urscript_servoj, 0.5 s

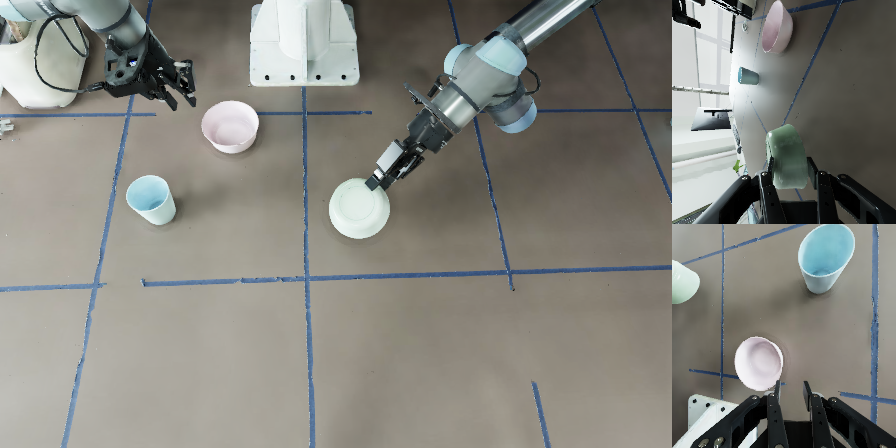R joints 19 -92 122 -61 106 81, 247 -250 92, 0 26 -96, -2 -96 -26, 37. L joints -25 -109 -86 -169 -88 65, 451 129 89, 45 -66 -60, -35 48 -80, 51. Camera 854 -7 804, -41 7 -91, 6 100 5
servoj([0.3358, -1.6080, 2.1207, -1.0636, 1.8428, 1.4124]) # right
rq_move(146) # right
servoj([-0.4432, -1.8977, -1.5024, -2.9518, -1.5333, 1.1349]) # left
rq_move(107) # left

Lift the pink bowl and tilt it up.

rq_move(145) # right
servoj([-0.4403, -1.8976, -1.4992, -2.9483, -1.5283, 1.1611]) # left
rq_move(222) # left
